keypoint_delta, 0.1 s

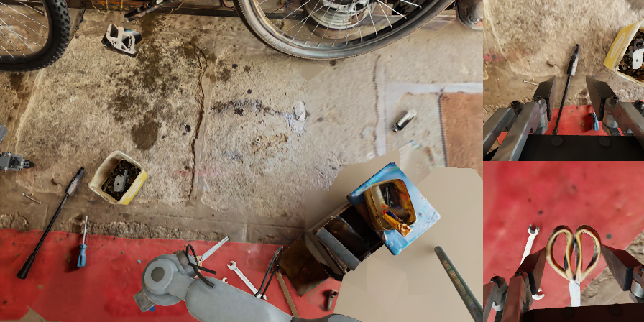R -132 980 -66, 0 100 0, -60 0 80, 65. L -521 804 196, 7 99 14, 99 -5 -15, 36. Camera 1028, 2 97 25, 100 -2 0

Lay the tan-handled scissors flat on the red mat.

R476505472477500532522501465 L500500500496500501505500499
